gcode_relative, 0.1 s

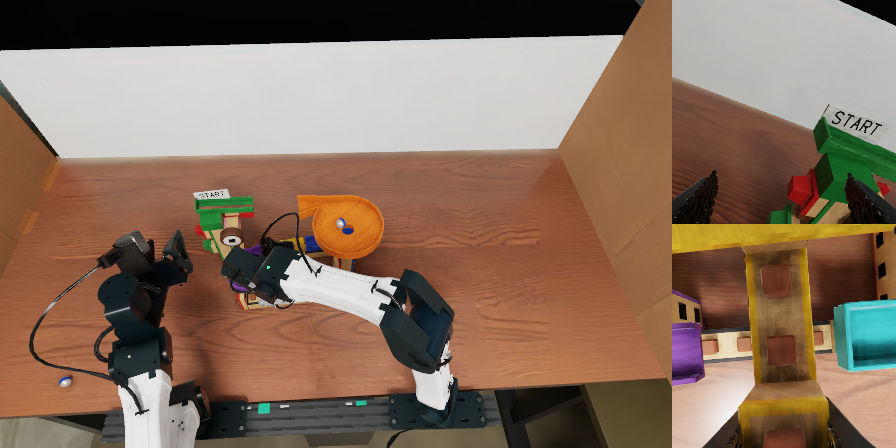R 246 60 139, 43 -4 -90, 8 -99 9, 31. L 282 288 284, 99 3 -12, 7 -94 34, 64. Camera -150 -30 964, 56 -2 -83, -4 -100 0

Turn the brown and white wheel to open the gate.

T1 G91 G1 X0.0 Y0.0 Z0.0 A0.0 B0.0 C0.0 S0.0
T2 G91 G1 X0.0 Y0.0 Z0.0 A0.0 B0.0 C0.0 S64.4
